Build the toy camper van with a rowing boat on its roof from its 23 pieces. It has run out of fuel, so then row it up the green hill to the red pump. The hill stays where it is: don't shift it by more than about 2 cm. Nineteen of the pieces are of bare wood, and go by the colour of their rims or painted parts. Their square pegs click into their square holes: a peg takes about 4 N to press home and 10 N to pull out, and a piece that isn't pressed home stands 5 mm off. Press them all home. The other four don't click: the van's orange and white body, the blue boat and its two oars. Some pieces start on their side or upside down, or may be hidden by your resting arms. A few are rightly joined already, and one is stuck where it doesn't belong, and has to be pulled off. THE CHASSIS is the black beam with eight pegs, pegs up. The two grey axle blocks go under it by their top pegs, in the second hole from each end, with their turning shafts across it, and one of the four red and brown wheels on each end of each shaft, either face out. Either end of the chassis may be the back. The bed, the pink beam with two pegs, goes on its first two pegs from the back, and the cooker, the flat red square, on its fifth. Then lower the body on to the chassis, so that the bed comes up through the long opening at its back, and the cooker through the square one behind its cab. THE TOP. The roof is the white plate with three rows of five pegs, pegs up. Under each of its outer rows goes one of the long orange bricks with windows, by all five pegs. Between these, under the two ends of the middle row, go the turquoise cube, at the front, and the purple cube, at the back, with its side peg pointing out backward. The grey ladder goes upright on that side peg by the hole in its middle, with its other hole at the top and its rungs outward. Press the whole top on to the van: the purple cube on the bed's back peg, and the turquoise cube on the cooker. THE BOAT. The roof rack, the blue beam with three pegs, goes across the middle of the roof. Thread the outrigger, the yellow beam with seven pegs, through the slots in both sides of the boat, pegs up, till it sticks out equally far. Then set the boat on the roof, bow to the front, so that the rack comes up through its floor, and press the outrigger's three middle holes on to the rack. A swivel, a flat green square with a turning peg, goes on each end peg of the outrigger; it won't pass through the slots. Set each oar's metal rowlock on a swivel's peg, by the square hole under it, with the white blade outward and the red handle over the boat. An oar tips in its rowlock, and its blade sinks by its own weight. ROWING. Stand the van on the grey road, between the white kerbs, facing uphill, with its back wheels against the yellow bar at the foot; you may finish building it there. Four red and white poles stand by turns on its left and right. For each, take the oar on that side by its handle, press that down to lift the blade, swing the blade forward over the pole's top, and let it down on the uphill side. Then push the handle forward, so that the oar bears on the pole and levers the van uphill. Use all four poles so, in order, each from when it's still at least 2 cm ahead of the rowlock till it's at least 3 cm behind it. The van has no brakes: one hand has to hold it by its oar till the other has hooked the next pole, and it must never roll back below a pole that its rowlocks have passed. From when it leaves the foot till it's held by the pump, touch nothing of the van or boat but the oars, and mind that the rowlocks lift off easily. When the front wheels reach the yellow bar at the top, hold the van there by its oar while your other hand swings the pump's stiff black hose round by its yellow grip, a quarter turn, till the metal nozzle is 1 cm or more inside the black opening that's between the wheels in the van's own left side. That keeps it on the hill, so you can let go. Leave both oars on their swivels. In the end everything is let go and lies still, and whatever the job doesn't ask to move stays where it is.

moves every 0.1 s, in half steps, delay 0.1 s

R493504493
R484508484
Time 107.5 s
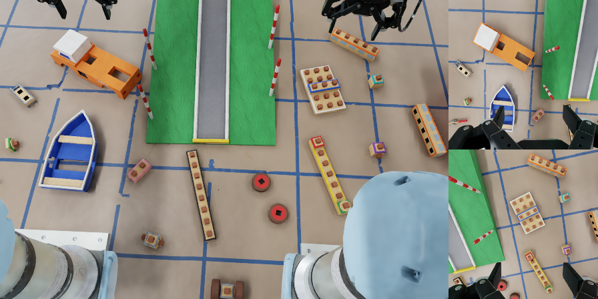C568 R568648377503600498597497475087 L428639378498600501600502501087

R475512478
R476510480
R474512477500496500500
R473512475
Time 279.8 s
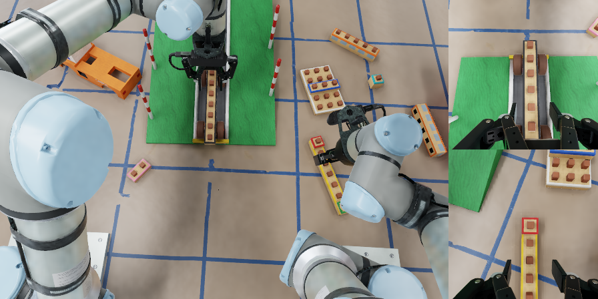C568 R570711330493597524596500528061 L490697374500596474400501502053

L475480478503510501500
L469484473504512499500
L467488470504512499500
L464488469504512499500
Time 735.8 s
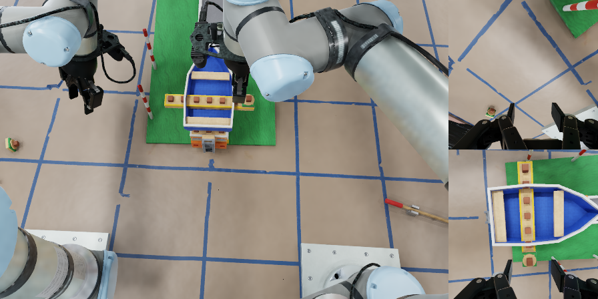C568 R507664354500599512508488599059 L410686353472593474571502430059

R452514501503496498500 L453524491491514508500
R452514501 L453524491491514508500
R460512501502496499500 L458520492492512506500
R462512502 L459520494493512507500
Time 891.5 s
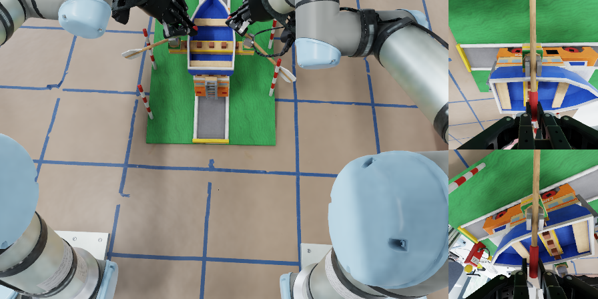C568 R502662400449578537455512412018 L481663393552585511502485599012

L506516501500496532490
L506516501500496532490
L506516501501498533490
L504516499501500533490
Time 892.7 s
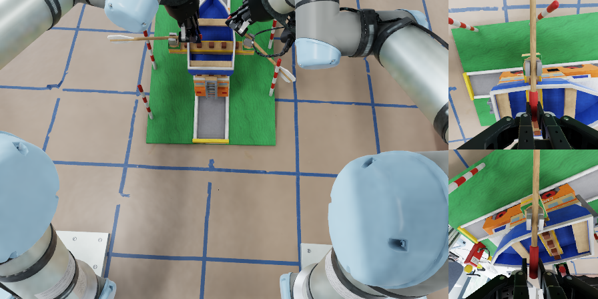C568 R502662400449578537455512412018 L482669392516598512512486598012

L499514491504518527490
L498512490504520527490
L496510488505524521490
L497508485504526517490
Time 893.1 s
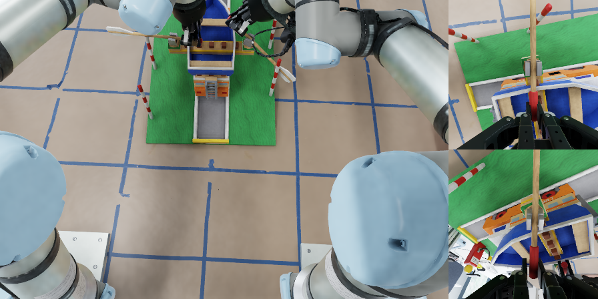C568 R502662400449578537455512412018 L482671391506599513520486597012

L497506485502530513490
L496506483501530509490
L496502483500532507490
L493500483501532504490
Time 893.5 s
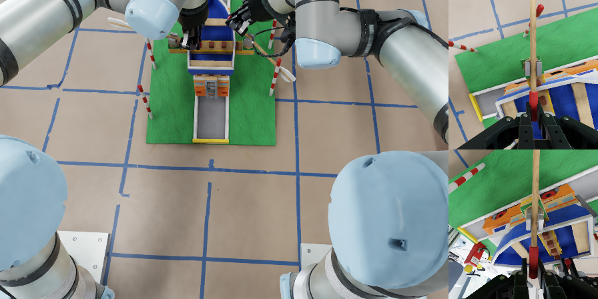C568 R502662400449578537455512412018 L482672390501599514532487594012

L493500483501532504490
L493500483501532504490
L491500484501532504490
L491500484501532504490
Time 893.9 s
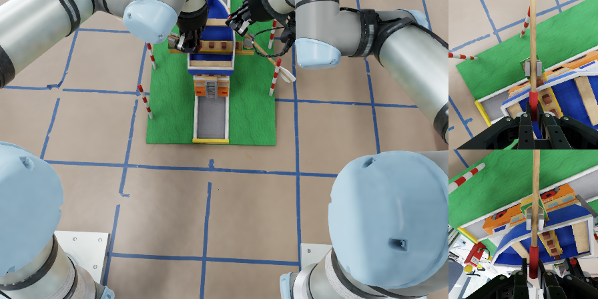C568 R502662400449578537455512412018 L481672388501599514545487589012

L491500484499532503490
L490498485498532501490
L493494486495528496490
L494490487490524490490
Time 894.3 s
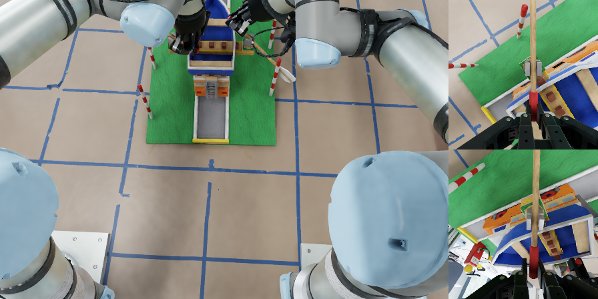C568 R502662400449578537455512412018 L480672386501599513556488582012

L496486491486518483490
L497484492484512480490
L498480494481508477490
L498480497480506475490
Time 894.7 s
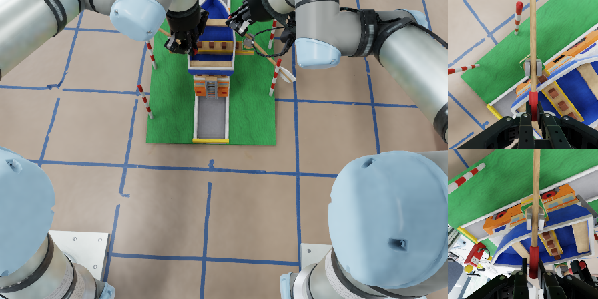C568 R502662400449578537455512412018 L479671385508599508562489578012

L499480498480504475490
L499480498482502474490
L498480501482500474490
L498482501482500474490
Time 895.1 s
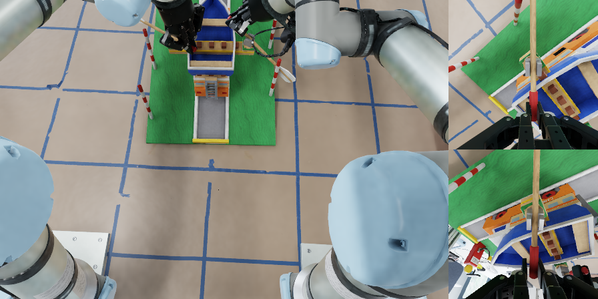C568 R502662400449578537455512412018 L479669384518598499563489577012

L499482503482498474490
L498482504482496474490
L499482506482494474490
L499482506482492474490
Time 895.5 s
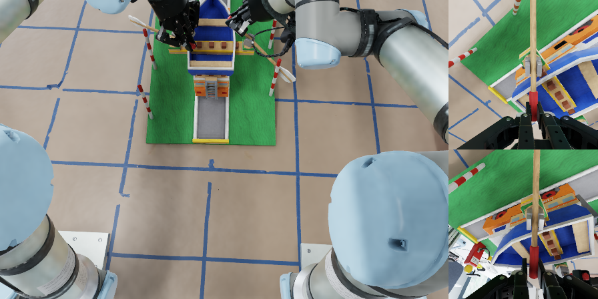C568 R502662400449578537455512412018 L479667384529595492561488579012

L498482508482490474490
L498484508483488475490
L498484508486488476490
L498486508487488478490
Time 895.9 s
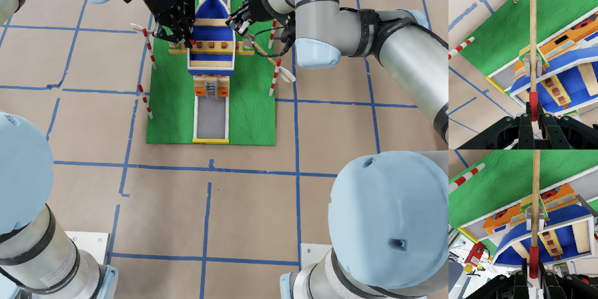C568 R502662400449578537455512412018 L479665385539591486556488582012

L499490506491492484514
L498494504495494489506
L498496501497498495506
L500500500498498497506
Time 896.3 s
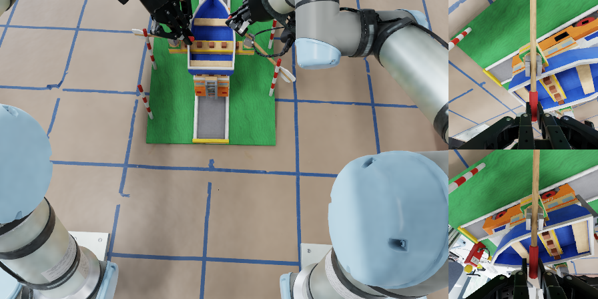C568 R502662400449578537455512412018 L479663386547587485552487584012

L500500500499500498505
L500500500499500498495
hold
hold
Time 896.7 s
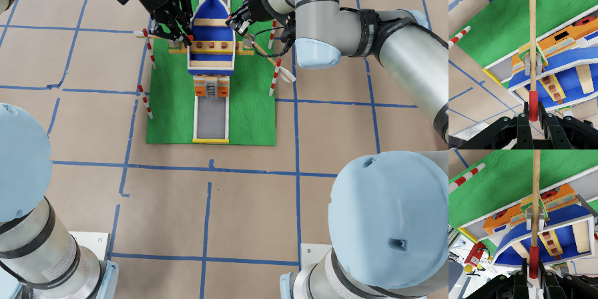C568 R502662400449578537455512412018 L479663386548586484552487585018

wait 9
L501500502500498500500
L502498503499496498500
L503498505498494497500
L505496504498492494500
L505498507498490494500
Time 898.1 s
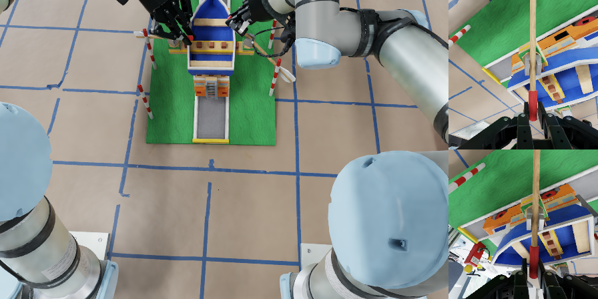C568 R502662400449578537455512412018 L479663386548586484551487585018

L504498509498490494500
R499500503 L503496515499488496500
R499500506 L503496518501486497500
R498498508 L502494520501484497500
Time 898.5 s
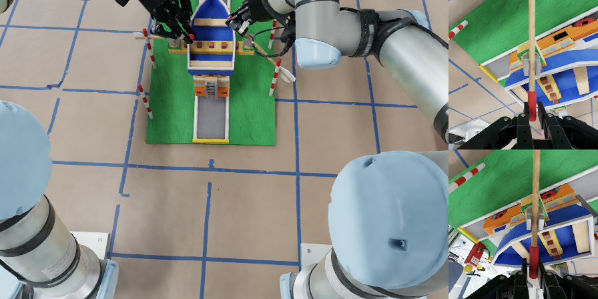C568 R502662400449578537455512412018 L480663388551585485547487587018

R498498511 L503496522501482497500
R497500514 L504494524501480497500
R499500516500496500500 L504494527501478497500
R499500516502492499500 L505494528501476497500
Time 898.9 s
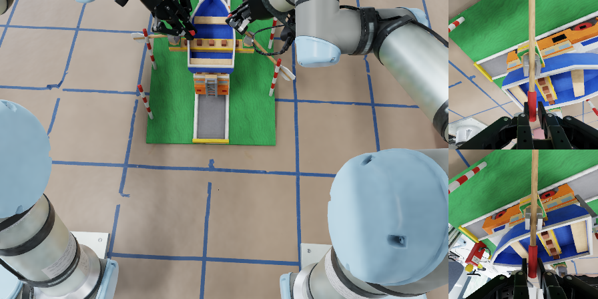C568 R502661401449578537455512412018 L480663390553584489540486591018

R499500516501490497500 L503494529499476496500
R499500516501488497500 L504492531499474496500
R499500516501486497500 L503492532499474496500
R499500516499484498500 L504492534499472496500
